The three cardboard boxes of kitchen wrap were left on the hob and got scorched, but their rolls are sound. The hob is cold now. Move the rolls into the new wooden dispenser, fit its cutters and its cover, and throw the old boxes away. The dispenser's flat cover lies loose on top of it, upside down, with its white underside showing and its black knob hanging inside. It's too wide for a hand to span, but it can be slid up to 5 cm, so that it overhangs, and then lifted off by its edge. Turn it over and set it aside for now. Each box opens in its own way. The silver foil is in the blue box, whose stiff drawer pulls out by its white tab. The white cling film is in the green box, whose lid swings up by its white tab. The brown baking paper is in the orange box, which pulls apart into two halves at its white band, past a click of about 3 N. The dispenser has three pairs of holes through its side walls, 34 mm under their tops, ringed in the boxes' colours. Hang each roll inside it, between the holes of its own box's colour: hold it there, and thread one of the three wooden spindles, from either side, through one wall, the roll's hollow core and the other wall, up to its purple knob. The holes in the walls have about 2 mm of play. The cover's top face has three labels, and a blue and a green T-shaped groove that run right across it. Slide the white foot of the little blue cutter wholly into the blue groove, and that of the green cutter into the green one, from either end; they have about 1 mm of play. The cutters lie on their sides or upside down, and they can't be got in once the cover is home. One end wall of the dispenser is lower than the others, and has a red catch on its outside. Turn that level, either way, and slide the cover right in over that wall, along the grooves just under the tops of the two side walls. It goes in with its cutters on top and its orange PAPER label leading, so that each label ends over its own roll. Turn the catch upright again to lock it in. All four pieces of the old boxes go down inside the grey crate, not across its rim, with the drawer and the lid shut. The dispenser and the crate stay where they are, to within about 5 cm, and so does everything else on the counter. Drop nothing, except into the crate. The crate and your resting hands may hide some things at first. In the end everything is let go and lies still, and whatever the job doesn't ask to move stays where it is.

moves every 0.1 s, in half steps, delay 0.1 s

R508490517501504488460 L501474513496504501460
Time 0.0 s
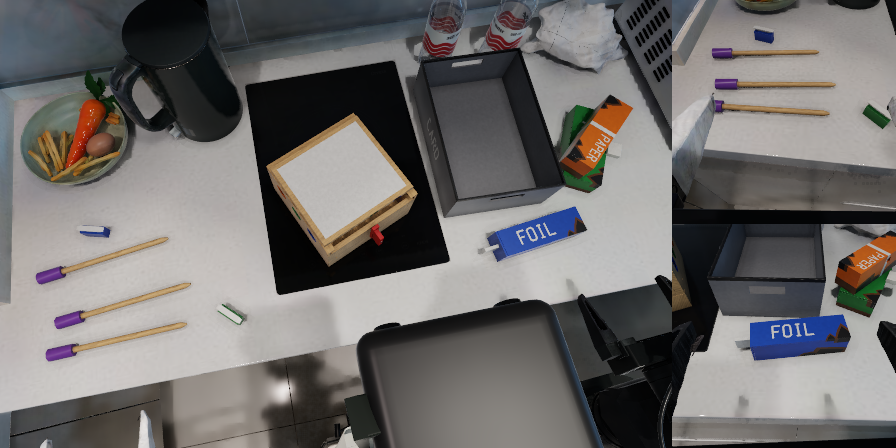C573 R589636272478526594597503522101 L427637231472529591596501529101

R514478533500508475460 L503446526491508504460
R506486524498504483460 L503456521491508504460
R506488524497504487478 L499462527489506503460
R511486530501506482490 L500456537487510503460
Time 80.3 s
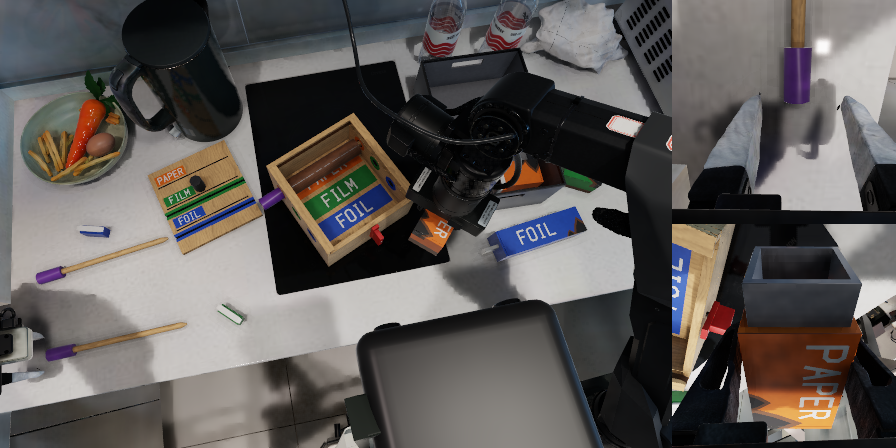C573 R537648301501600498589498454046 L382675251531595508523500403043

R545492557504468501490
R543504557502468501490
R543514555502468501490
R545522556502468501490
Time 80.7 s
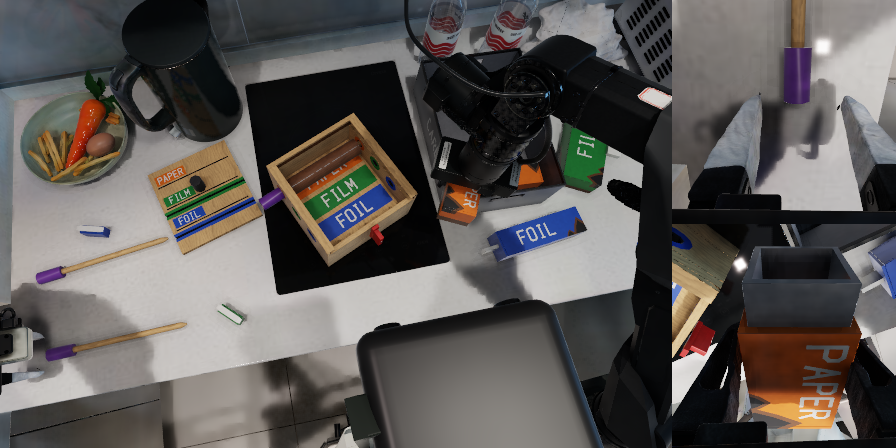C573 R546648312500600498598499479046 L382675251531595508523500403043

R545522557502468501490
R545524557502468501490
R542524559504468501490
R540532552504472501490
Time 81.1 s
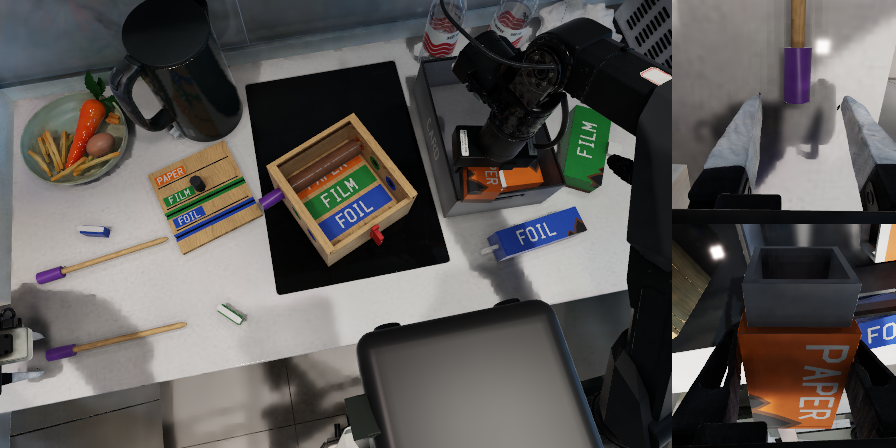C573 R554654322500600498600500506046 L382675251531595508523500403043

R535538547502476501490
R521548528502488499490
R509556513502498499490
R502534501
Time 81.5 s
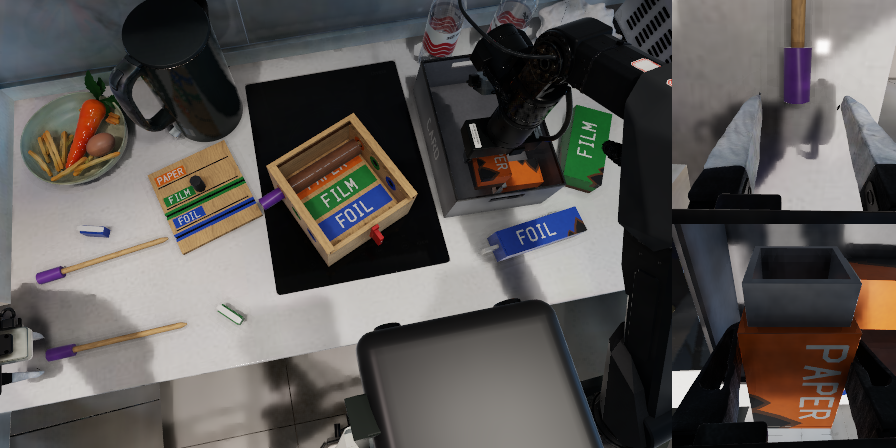C573 R559663329500600500599500516046 L382675251531595508523500403043

R502528499
R500530500
R500532500
R501520498
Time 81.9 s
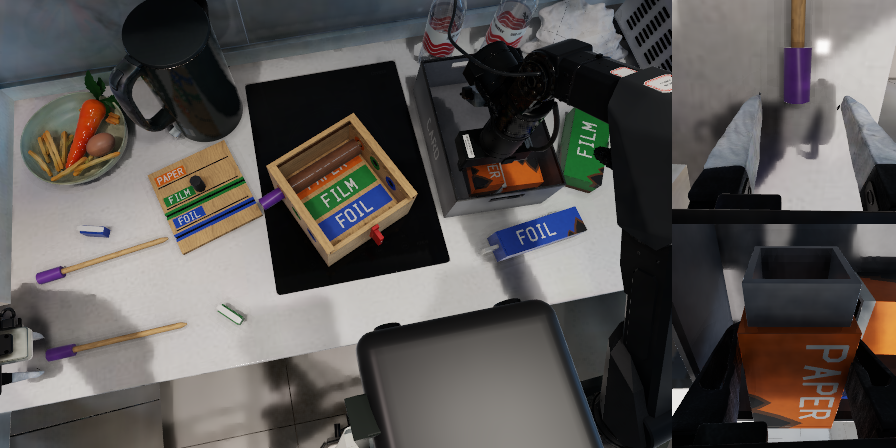C573 R559670328500600500599500516046 L382675251531595508523500403043

R500514500
R499514502
R501514502
R501514502
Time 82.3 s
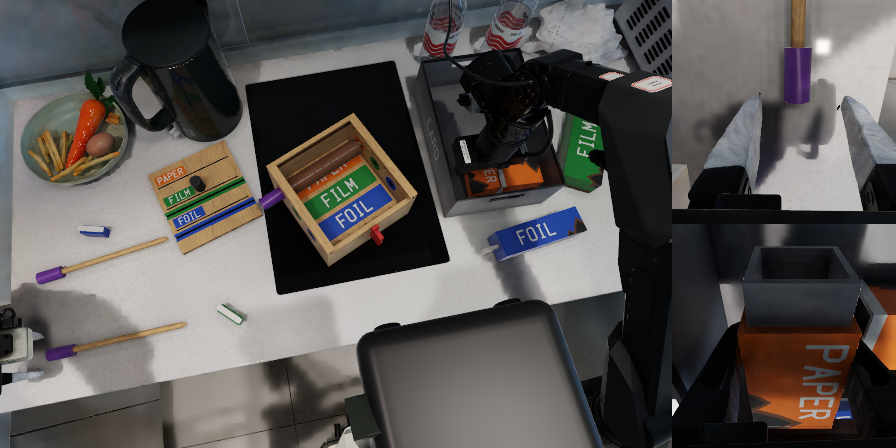C573 R559673329500600500599500516046 L382675251531595508523500403043

R500512500
R499512502
R500510500
R500504500500498500514
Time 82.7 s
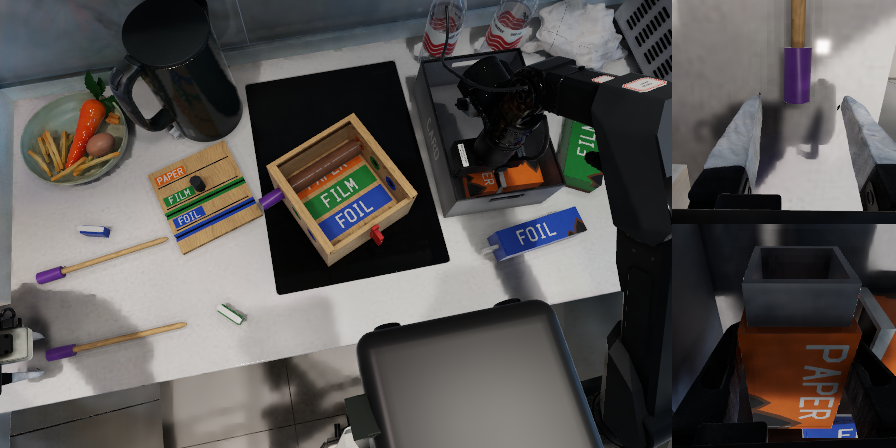C573 R559676328500600500599500516046 L382675251531595508523500403043

R499500502500498500512
R499496502502500501510
R499496502
R499494504
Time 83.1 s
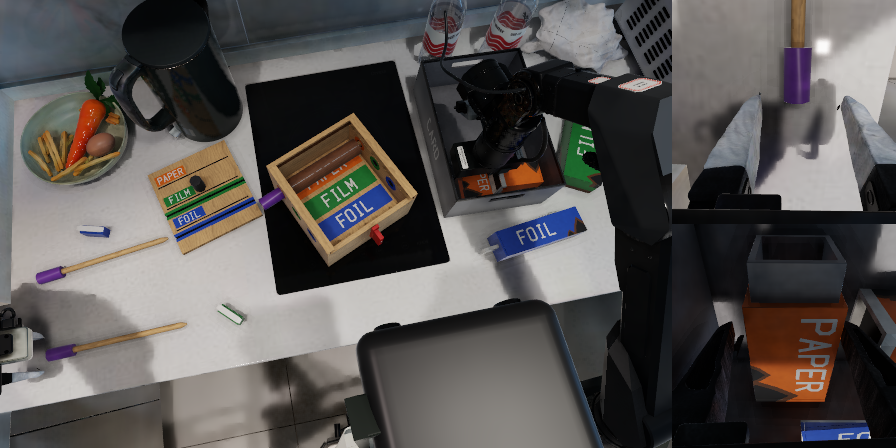C573 R559677328500600499599500517057 L382675251531595508523500403043

R499496502
hold
hold
hold
hold
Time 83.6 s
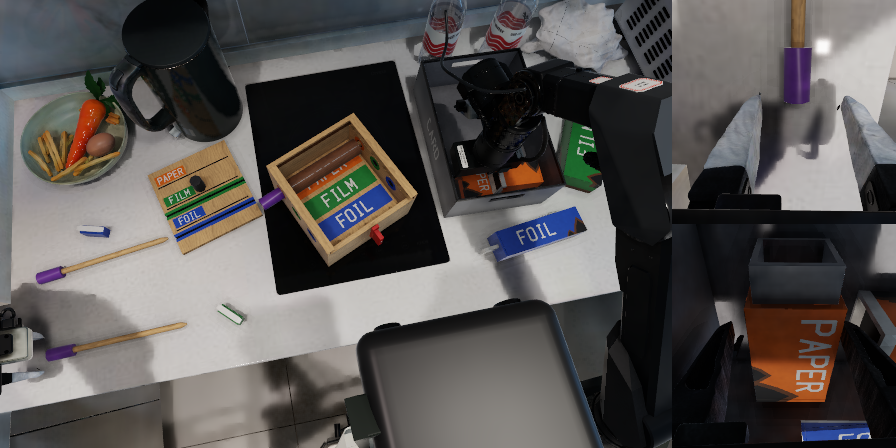C573 R559676328500600499599500517057 L382675251531595508523500403043

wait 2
R500472500
R500444500
R506410508502502501500
R513392514504504501500
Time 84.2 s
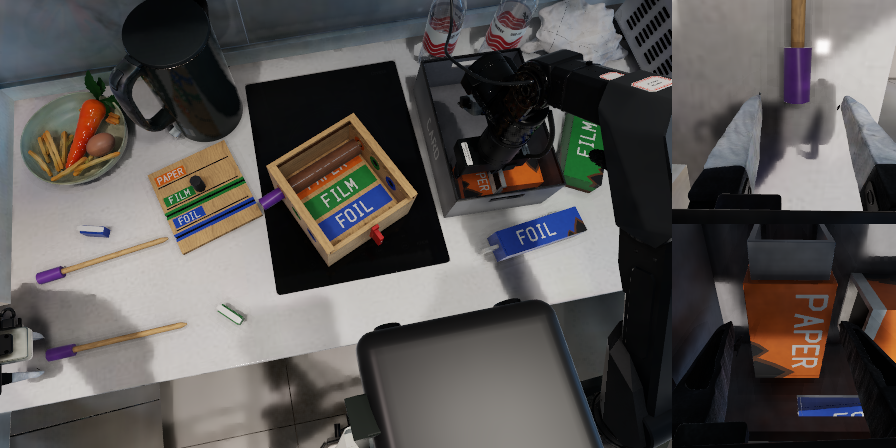C573 R560668327501600497599500517057 L382675251531595508523500403043

R537424522504510501500
R559462528504516501500
R574486526502520501500
R573492520500520500540
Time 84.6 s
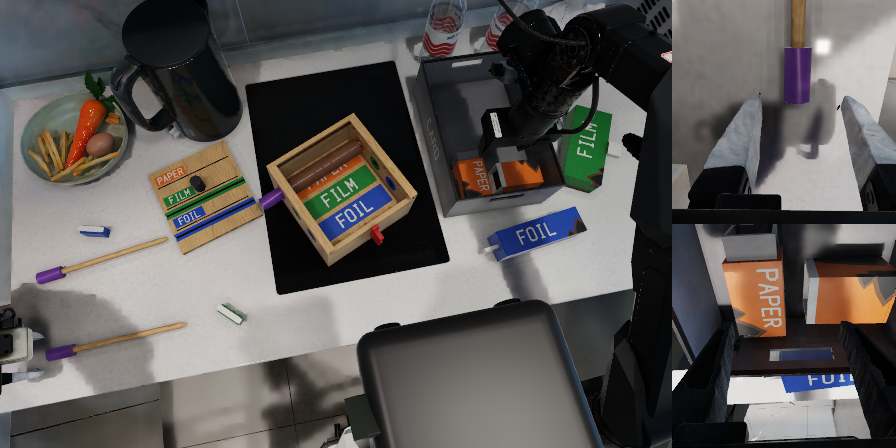C573 R569657332500600500600500508057 L382675251531595507523500403043

R576490518502518501540
R576488516504518501526
R577488512504520501507
R576488510502520501500
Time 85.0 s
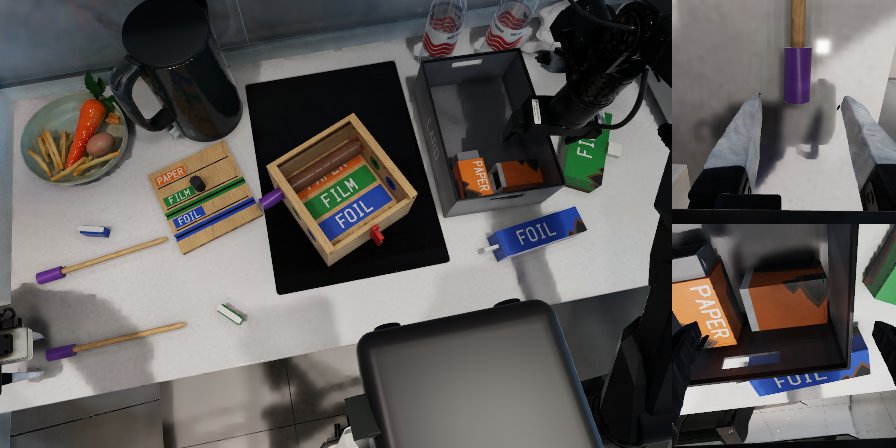C573 R583655335499600502600501496096 L382675251531595507523500403043

R577490508502518501500
R578498504502518501500
R578504504502520501500
R576506502502520501500
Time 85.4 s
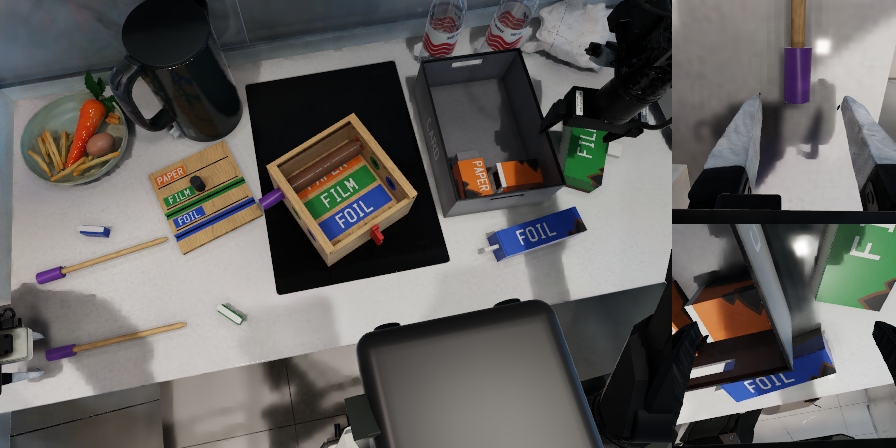C573 R598654336499600504599501483096 L382675251531595507523500403043

R562530500500516500500
R546546500496514499500
R532550498494510500500
R523546500496508501500
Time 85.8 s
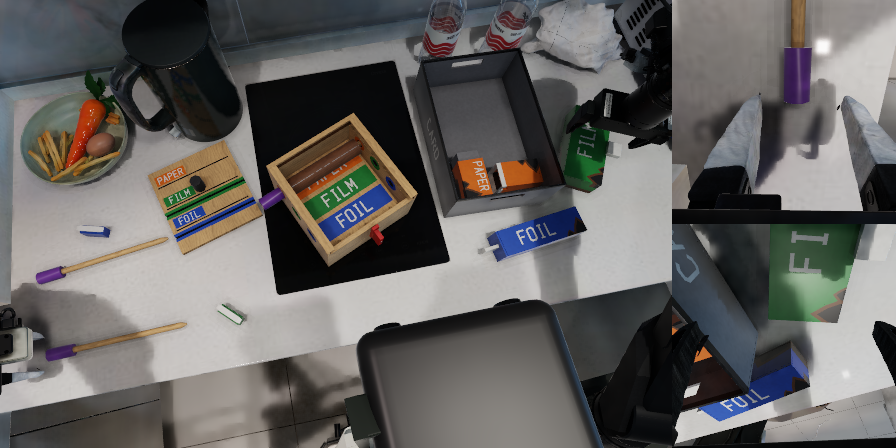C573 R608660337500600504597501475096 L382675251531595507523500403043

R517530498498506501500
R509524496
R504524499498502499500
R503524497496502499500
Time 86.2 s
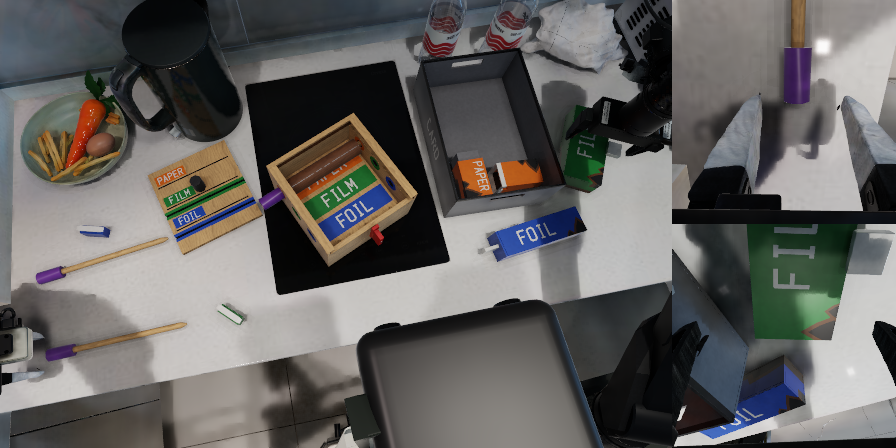C573 R610665337500600503596501472096 L382675251531595507523500403043

R501522496
R502520499496502501500
R502520499
R502520499
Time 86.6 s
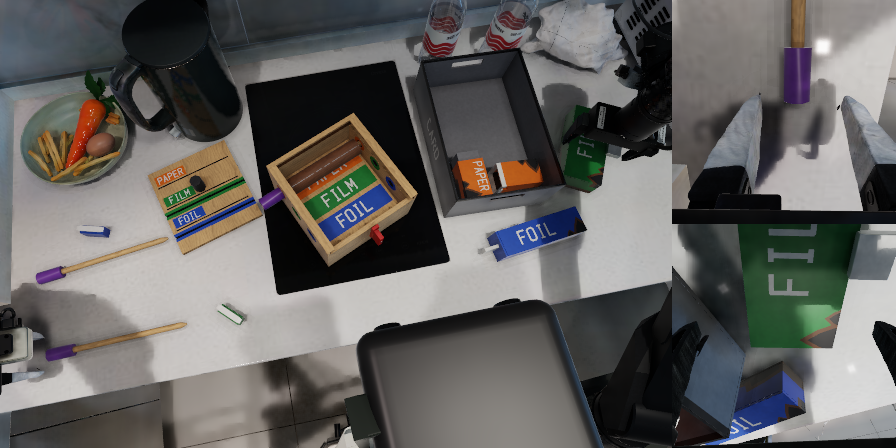C573 R611669336500600501596500471096 L382675251531595507523500403043

R502516501498502499500
R501512498
R501508498
R501504498
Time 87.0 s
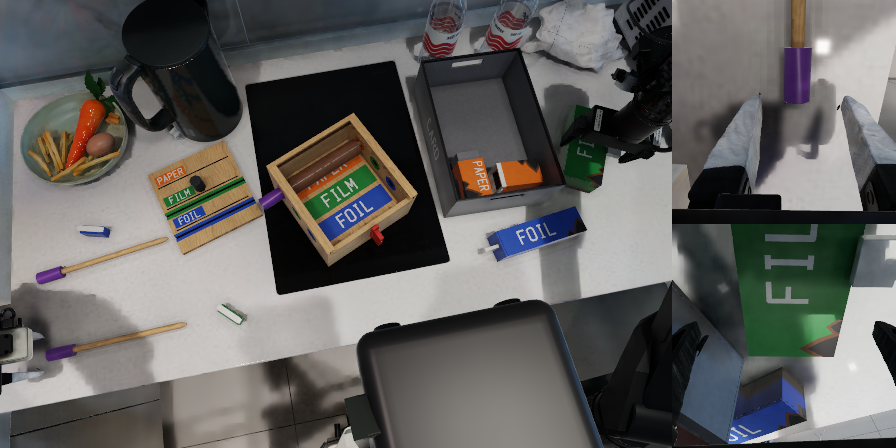C573 R611670336500600501596500471096 L382675251531595507523500403043

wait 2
R500520500
R501536498
R501530496
R499528496
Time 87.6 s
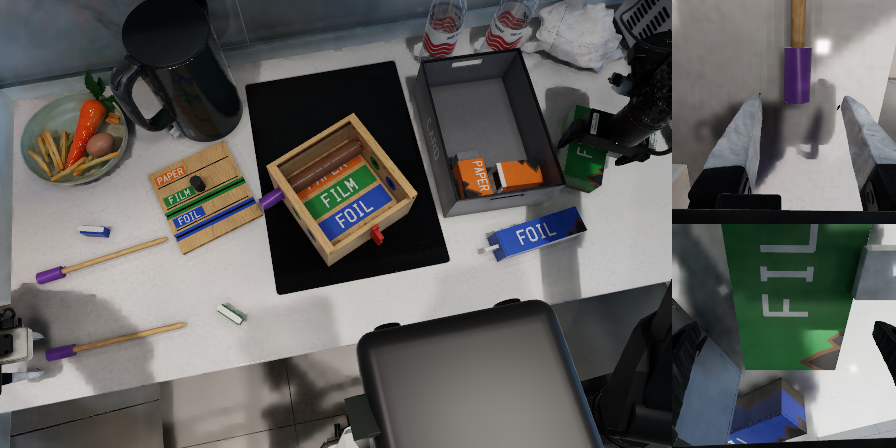C573 R611675336500600500595500470096 L382675251531595507523500403043

R498526499
R499524498
R499522496
R499518498
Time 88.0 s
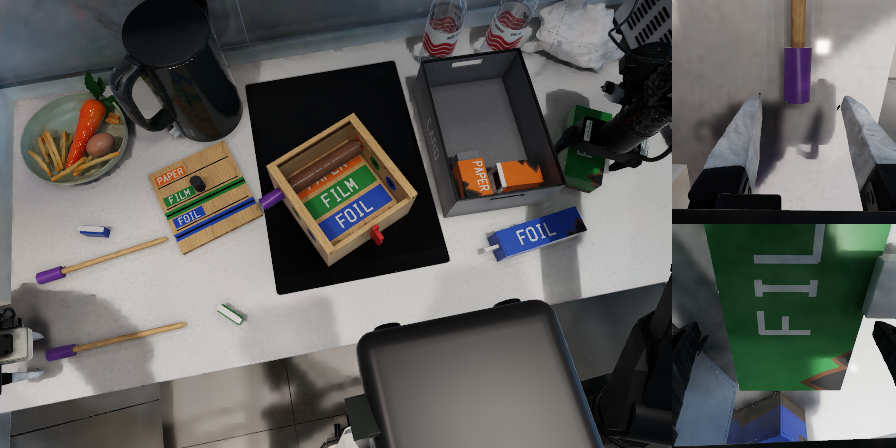C573 R611679336500600500595500470096 L382675251531595507523500403043

R498516499
R498518499
R498518499
R499514498
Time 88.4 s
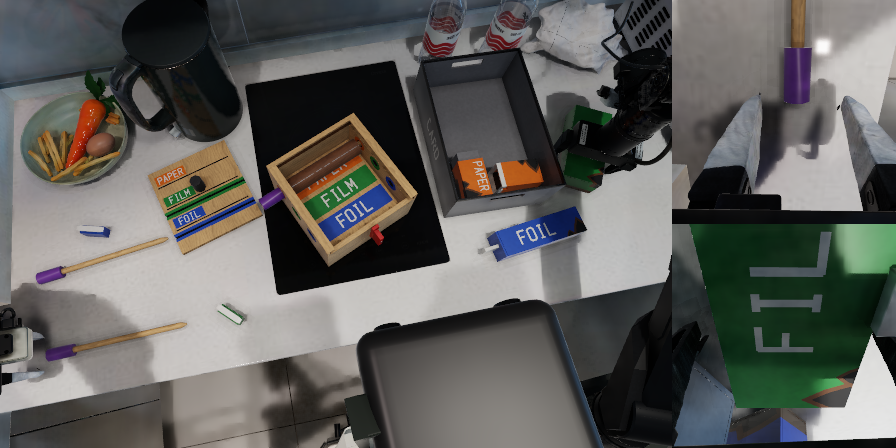C573 R611682336500600500595500470096 L382675251531595507523500403043

R499508498500500500460
R498502499500500500460
R498500499500500500460
R498500499500500500460
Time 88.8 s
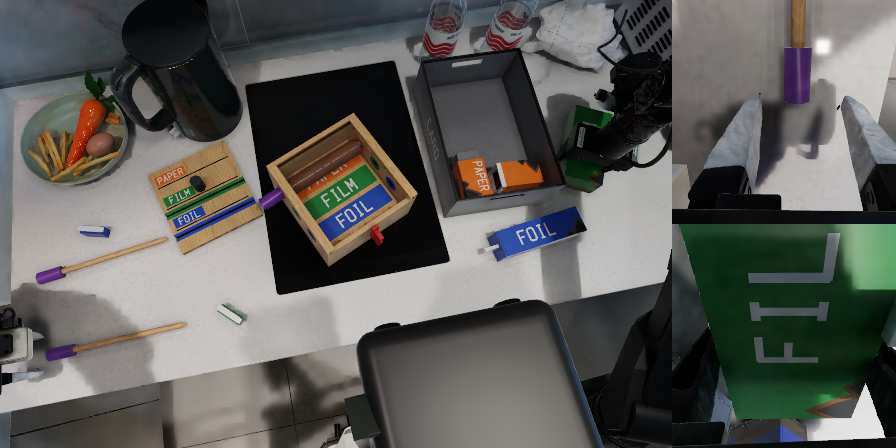C573 R611683336500600500595500470068 L382675251531595507523500403043

R498500499500500500460
R500500500500500500460
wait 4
R498470501500496500490
R498440501500494500490
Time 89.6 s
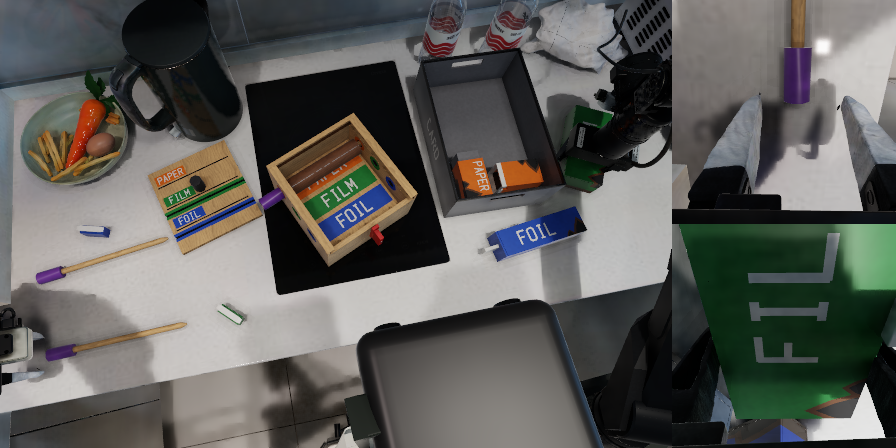C573 R611683335500600499595500470068 L382675251531595507523500403043

R492418500503480497490
R490406508508466492490
R485408502508462492490
R484418500506462491490
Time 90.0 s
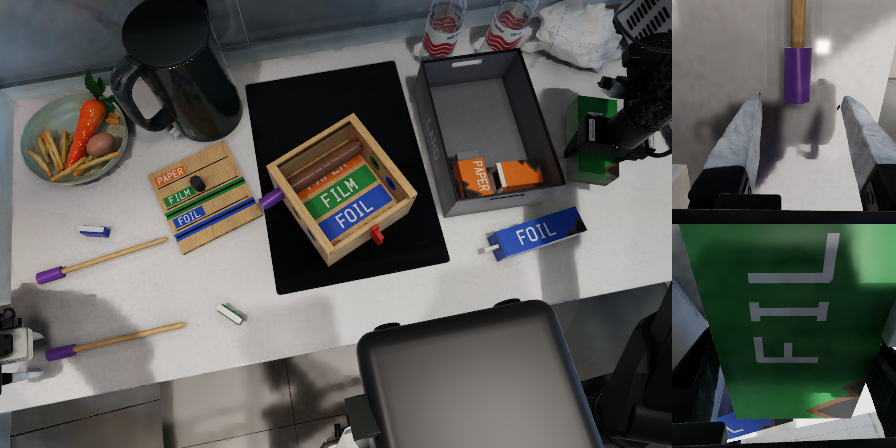C573 R609668334504600499599496490068 L382675251531595507523500403043

R481426495505462491490
R475430491504462493490
R464438488503462495490
R456444486505460495490
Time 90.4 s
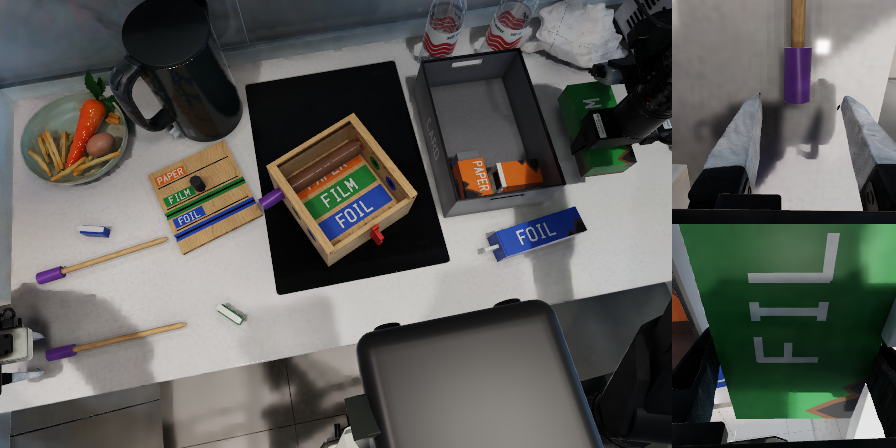C573 R604656332509600501598491516068 L382675251531595507523500403043

R440460484504460499490
R431470479502464501490
R448484484500476500490
R449492482499478502490
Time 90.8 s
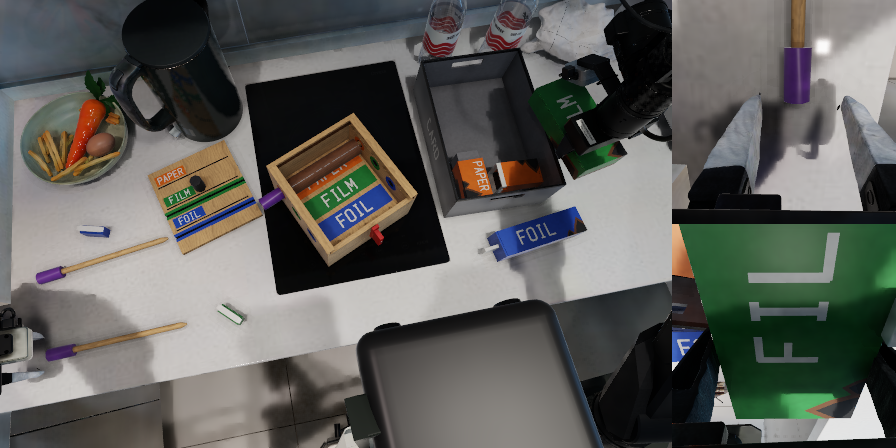C573 R592651329509600505591490539068 L382675251531595507523500403043

R442496478499474502490
R431498478501472504490
R431498473503472505490
R434498468501472504490
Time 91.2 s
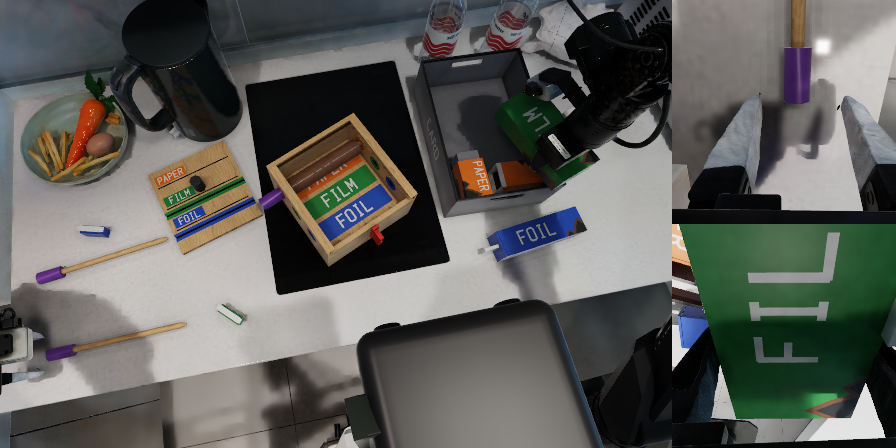C573 R581652324506600505584492554068 L382675251531595507523500403043

R435496464501472504490
R438496463501472502490
R439496459501470504490
R442496460503472505490
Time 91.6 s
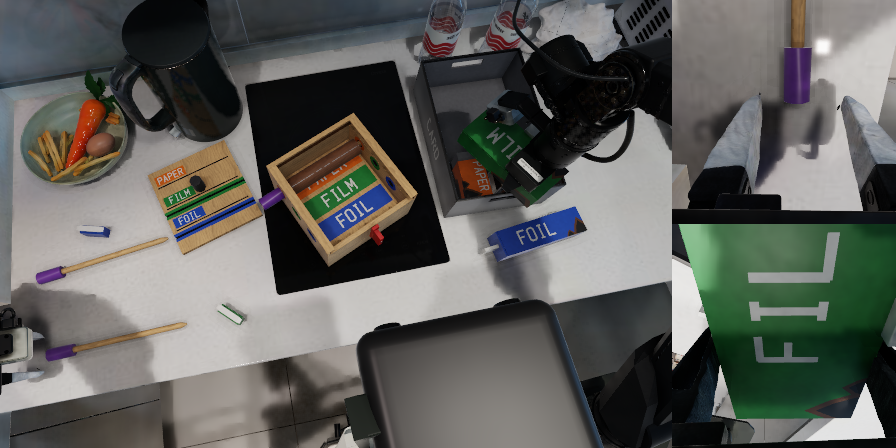C573 R568652317503600505572494569068 L382675251531595507523500403043

R445496456503472505490
R445494450503470505490
R450494454501472504490
R453494450501472504490
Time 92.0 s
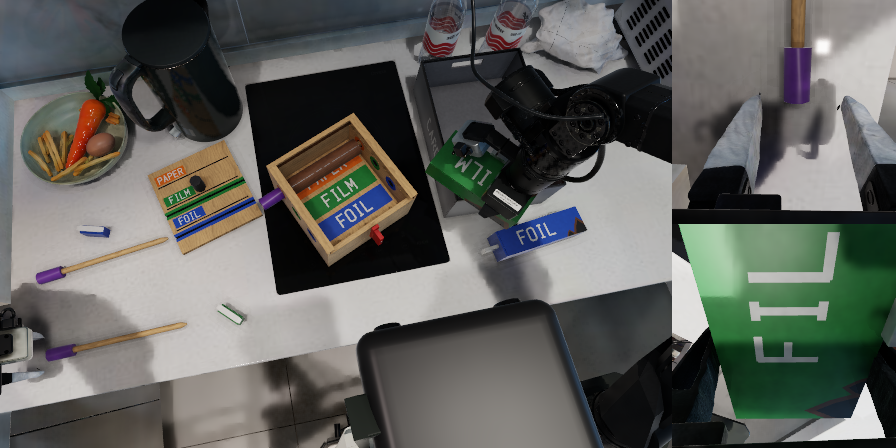C573 R558652307500600505558496581068 L382675251531595507523500403043

R454496446502470507490
R460494450502472507490
R463494447503472505490
R462494440503470505490
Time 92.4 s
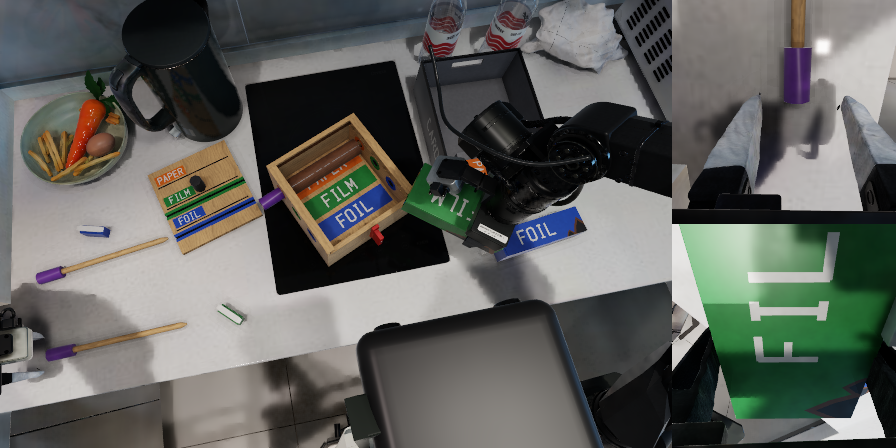C573 R550652298496600506542496591068 L382675251531595507523500403043

R469494446502474507490
R471498445503472505490
R468502440503466505490
R474502450501472504490
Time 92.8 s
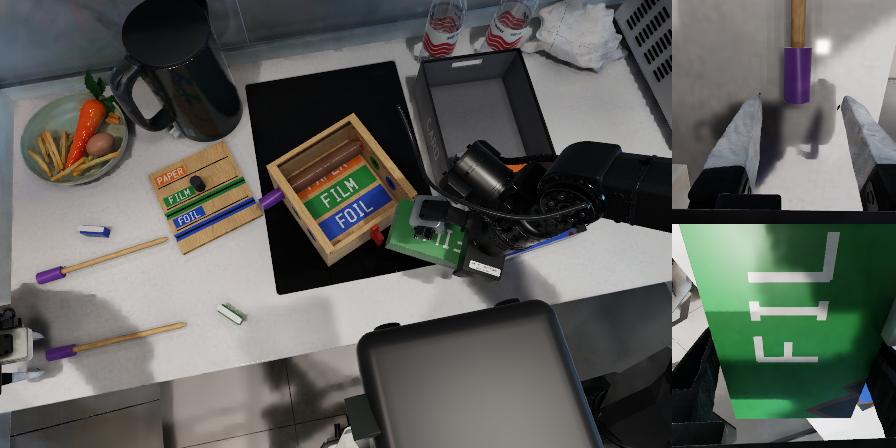C573 R544653286492600506523496597068 L382675251531595507523500403043

R473516462499472502490
R464532465501466498490
R470528473501476498490
R476542483497480495490
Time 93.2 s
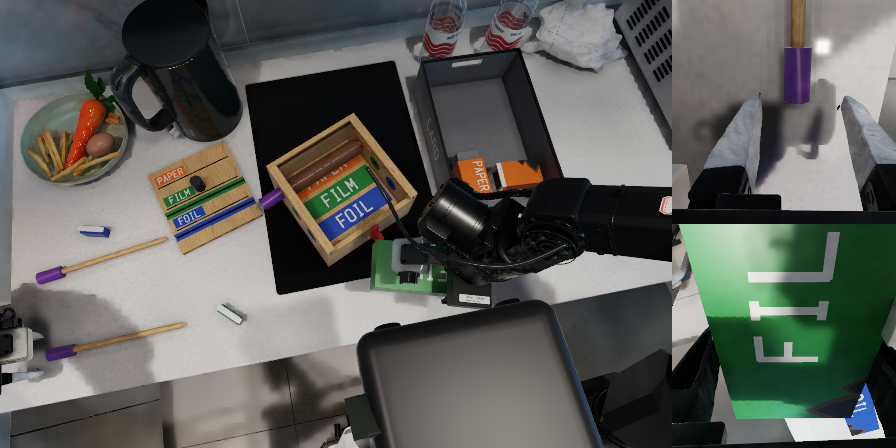C573 R538657278492600504504497600068 L382675251531595507523500403043

R470552494498478493490
R466560497498478491490
R470566494496478491490
R474558497498482493490
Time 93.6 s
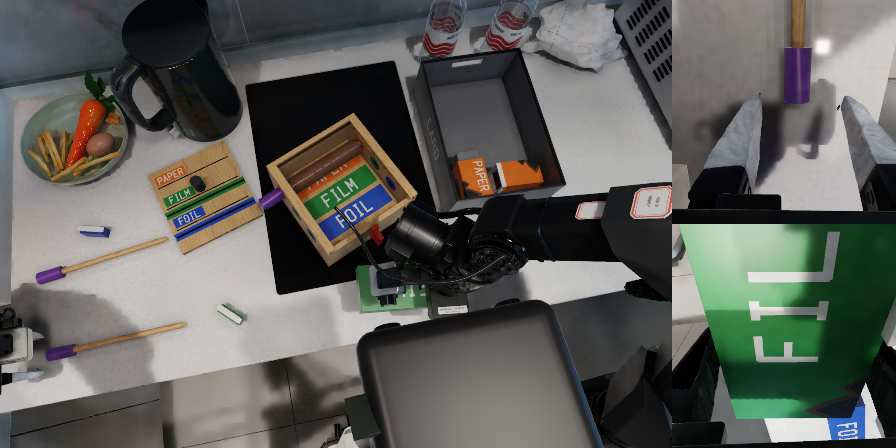C573 R533668277498600501488499599068 L382675251531595507523500403043

R482550499499488496490
R490528499499492498490
R494522500
R496524501500496500490
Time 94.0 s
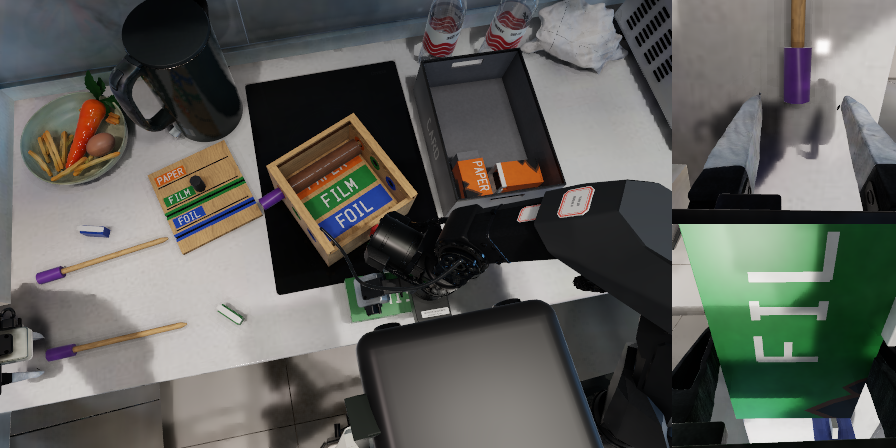C573 R531675277499600501483499598068 L382675251531595507523500403043

R496526499
R499518498
R500514500
R497512503
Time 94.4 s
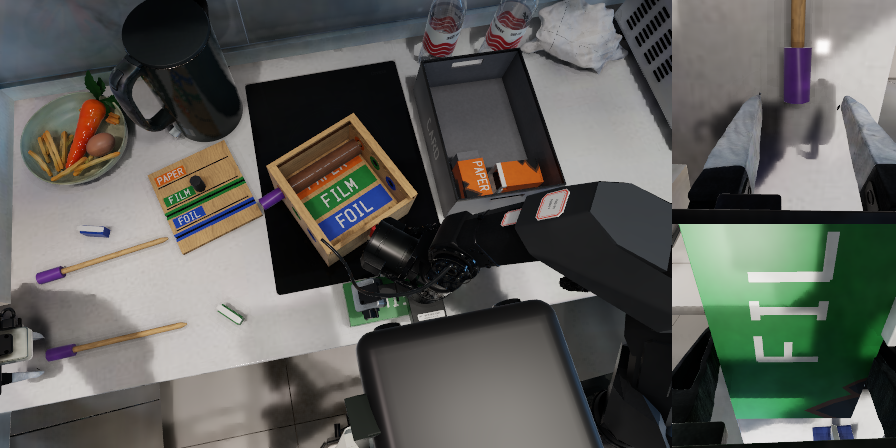C573 R530679276500600500481500598068 L382675251531595507523500403043

R499514504
R499516502
R499516502
R499512502
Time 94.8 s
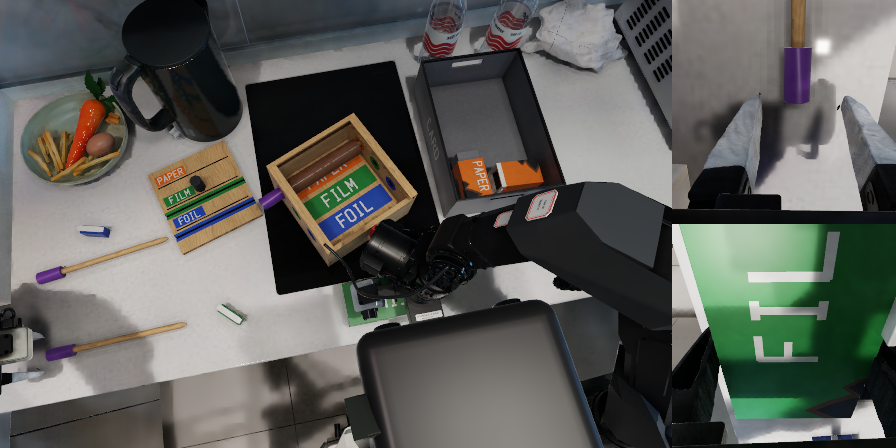C573 R530682276500600500481500598068 L382675251531595507523500403043

R499506502500498500523
R499502502500498500523
R499500502500500500519
hold
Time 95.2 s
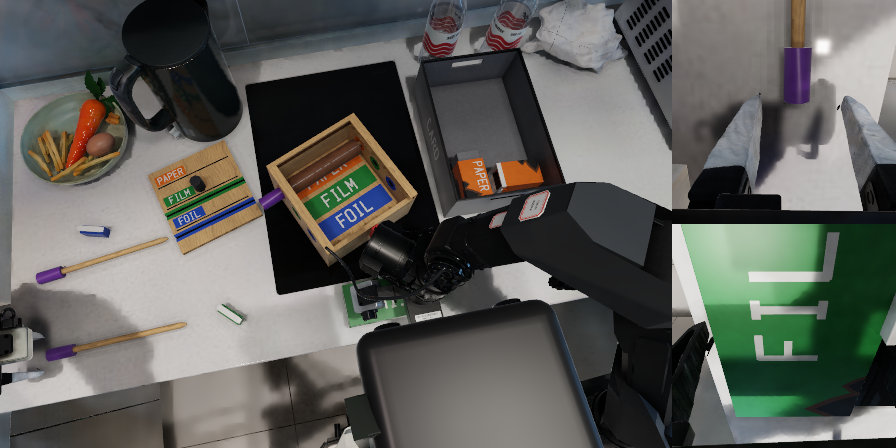C573 R530683276500600500480500598089 L382675251531595507523500403043

hold
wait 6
R500470500
R500440500
R494430509495508511500
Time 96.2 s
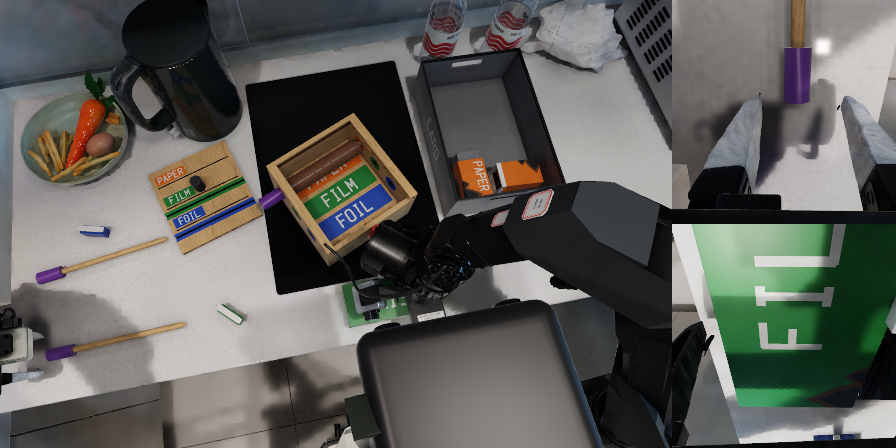C573 R531679276502600499480501598089 L382675251531595507523500403043

R489436511489514518500
R493460512482520520500
R491478516481524524500
R495488517479526523460
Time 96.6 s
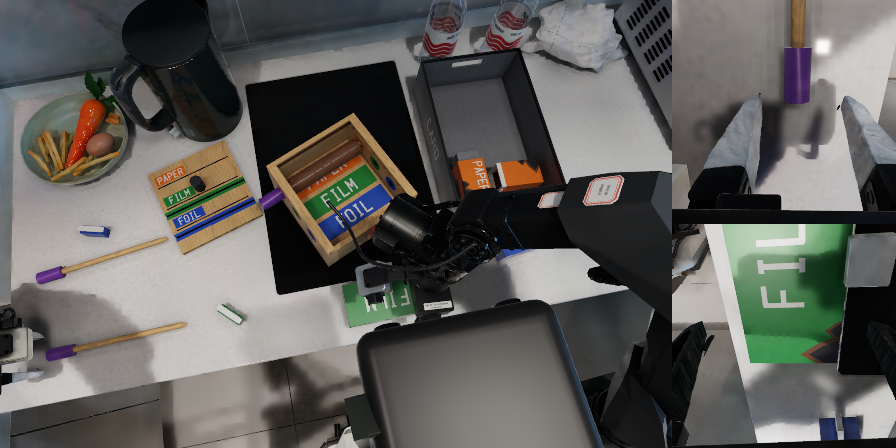C573 R529670278487598489491510599089 L382675251531595507523500403043

R495488517480526522460
R498492516480524522460
R496494515479524523479
R498498516480526522492
